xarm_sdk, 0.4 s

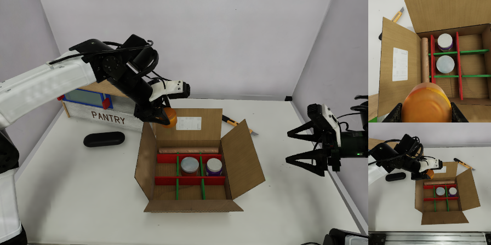R 190 -279 274, 30 85 -42, -94 33 0, 85. L 305 35 265, 19 -56 -81, -98 -1 -22, 52. Camera -183 -18 678, 74 0 -67, 2 -100 2
right.set_servo_cartesian([190.0, -278.7, 273.9, -179.4, 65.1, -108.9])
right.set_gripper_position(765)
left.set_servo_cartesian([305.2, 34.5, 265.3, -164.9, -33.3, -97.9])
left.set_gripper_position(466)

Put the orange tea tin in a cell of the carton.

right.set_servo_cartesian([189.9, -278.6, 274.1, -179.1, 65.2, -108.6])
right.set_gripper_position(771)
left.set_servo_cartesian([282.8, -18.9, 243.9, -170.0, -33.6, -98.0])
left.set_gripper_position(321)
